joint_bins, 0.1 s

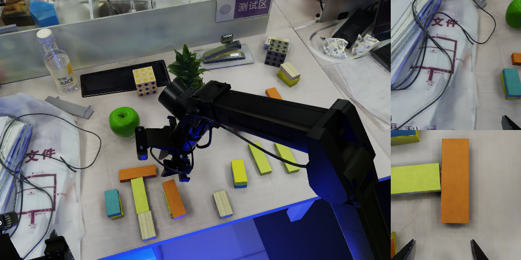R joints 32 127 104 -48 -24 -48, 386 22 42, 1 48 -88, 100 -9 -4, 45. L joints -11 29 32 -36 -10 -6, 234 285 164, 82 1 -57, 1 -100 0, 87. Camera 3 52 720, 56 -15 -82, -27 -96 0

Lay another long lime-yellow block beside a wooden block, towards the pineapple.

124 102 93 146 140 157 135 128 128 128 128 128 128 254
